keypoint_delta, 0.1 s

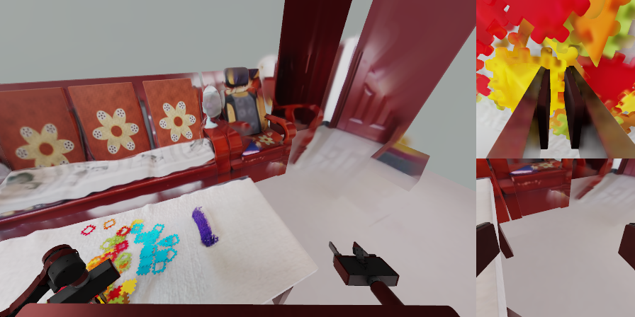R 426 666 325, 1 39 92, 100 0 -1, 92. L -500 772 178, 2 99 -11, 65 8 76, 10. Base. Camera 793, 0 58 81, 100 0 0

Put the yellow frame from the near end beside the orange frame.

R500500500 L500498499494499490506500505 B500500500
